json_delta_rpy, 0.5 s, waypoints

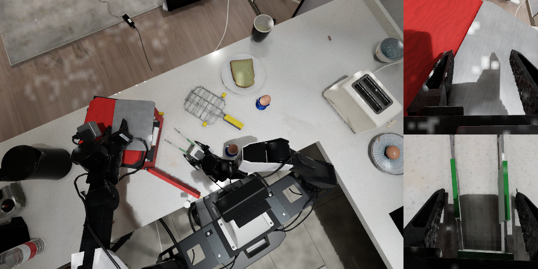R 340 40 19, 80 30 -52, 35 -94 0, 68. L 500 207 262, 80 -29 -52, -16 -94 29, 54. Camera 246 45 865, 15 -9 -98, -50 -86 0

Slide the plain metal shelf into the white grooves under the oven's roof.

{"right": {"rotation": {"roll": 0.1, "pitch": 0.0, "yaw": 0.0}}, "left": {"position": {"x": -1.6, "y": 0.2, "z": 16.5}, "rotation": {"roll": 0.0, "pitch": 0.8, "yaw": -0.5}}}
